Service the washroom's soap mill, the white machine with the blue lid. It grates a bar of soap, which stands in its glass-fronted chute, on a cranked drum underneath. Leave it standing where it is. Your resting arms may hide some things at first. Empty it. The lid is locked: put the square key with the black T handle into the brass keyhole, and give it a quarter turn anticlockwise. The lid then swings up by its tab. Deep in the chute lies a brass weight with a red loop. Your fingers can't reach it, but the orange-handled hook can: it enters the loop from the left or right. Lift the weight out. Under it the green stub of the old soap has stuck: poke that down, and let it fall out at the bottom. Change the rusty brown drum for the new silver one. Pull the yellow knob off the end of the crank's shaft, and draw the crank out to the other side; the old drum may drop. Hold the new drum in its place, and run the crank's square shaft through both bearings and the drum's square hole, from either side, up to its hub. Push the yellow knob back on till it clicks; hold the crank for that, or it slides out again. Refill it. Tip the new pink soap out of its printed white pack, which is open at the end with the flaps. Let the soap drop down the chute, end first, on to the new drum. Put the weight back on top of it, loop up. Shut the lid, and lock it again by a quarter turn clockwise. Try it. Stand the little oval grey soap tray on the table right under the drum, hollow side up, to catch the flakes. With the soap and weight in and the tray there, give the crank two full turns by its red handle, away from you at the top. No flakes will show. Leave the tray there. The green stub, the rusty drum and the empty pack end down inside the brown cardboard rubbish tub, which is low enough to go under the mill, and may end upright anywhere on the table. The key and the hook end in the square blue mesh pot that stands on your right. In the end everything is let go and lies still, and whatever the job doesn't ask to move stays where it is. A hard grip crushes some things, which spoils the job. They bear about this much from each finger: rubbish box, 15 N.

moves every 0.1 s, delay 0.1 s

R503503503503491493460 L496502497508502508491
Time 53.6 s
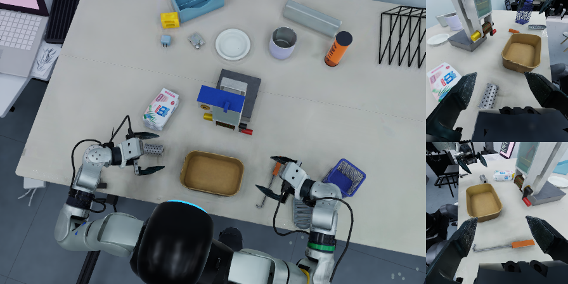C573 R533758309421541545550502587082e557741245 L465763324588542522521506402082e414744269

R506507505505482485460 L492503495515504517491
R509510506506476479472 L490502494521507523500
R511514503505475478491e507483530 L490500495522508524500
R511515503505474478500e506482529 L489500495522510523500
R511515502505474478500 L489499495522511523500
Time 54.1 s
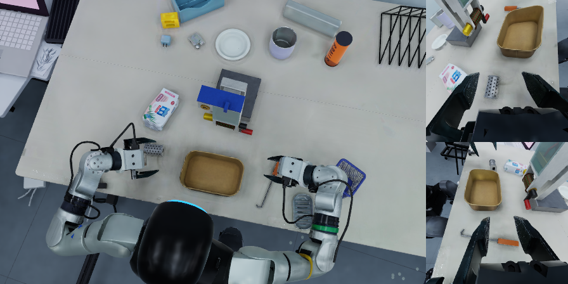C573 R535759312422556527521484596040e559738255 L461765321576559526508531405073e411740265

R509514502505474479500 L488498495521512524500
R510514502506474479500 L488498495520513524500
R511513503506474479500 L488499495518514524500
R511514502506474478500 L487500495517515524500
R511513502505475478500 L486501494516517524500
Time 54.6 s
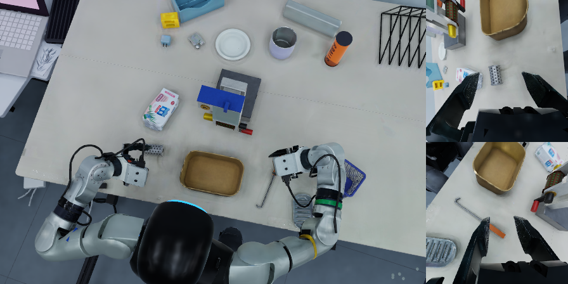C573 R539763314438578505475474593040e559729268 L456765317558575532475554420073e408734262

R510513503505474478500 L485502493515518524500
R511512504506474478500 L483503492514519524500
R512511504507474478500 L482504491513519524500
R511510505507475479500 L479505491511520524500
R510508507507475479500 L477506491510521524500
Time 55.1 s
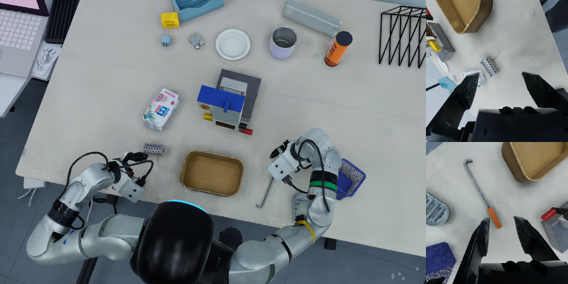C573 R542768316464593495437480575040e556725276 L450767314541584535439554441073e406729260

R510507507507478481500e496486509 L472507490508521524500
R509506506506480482500e499485506 L468509489507521524500
R508506503505482484500 L463509488505521524500
R505507503504483486500 L460509487504521523500
R504502504503490491500 L458508487502519521500
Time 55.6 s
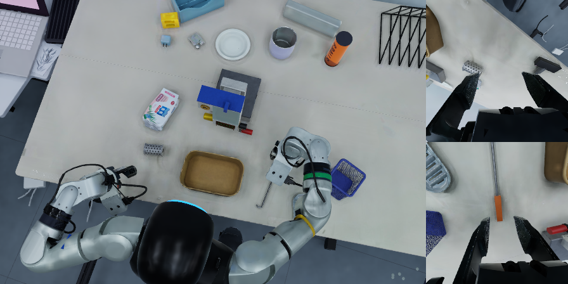C573 R546773318494600497411496546040e554721280 L436770308519592536407528476073e405724256

R503499504502495495500 L457507487501517520500
R501497504 L457505487500514518500
R500496504 L458504487499512517500
R499496504 L471503491499507511500
R499496504 L484501495499503506500
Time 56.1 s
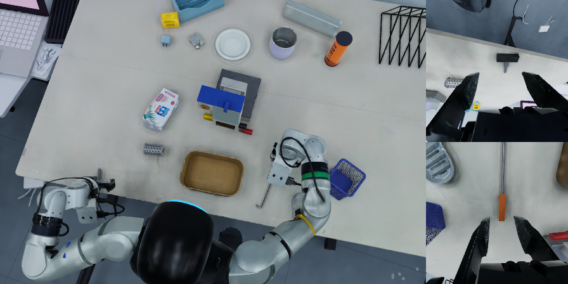C573 R547774318499600498408500540040e554721280 L420773303503594535400503500073e407725251

R500498502 L494501498
L496500499
L497501499
L497501499
L498500499
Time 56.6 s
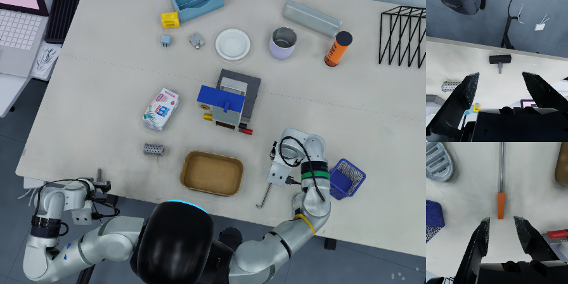C573 R547773319500600499408500540040e554721280 L418773303501594535400500502073e407726251

hold
hold
hold
hold
R501507501 L500508501500498499500
R501512502500500501500 L501514502
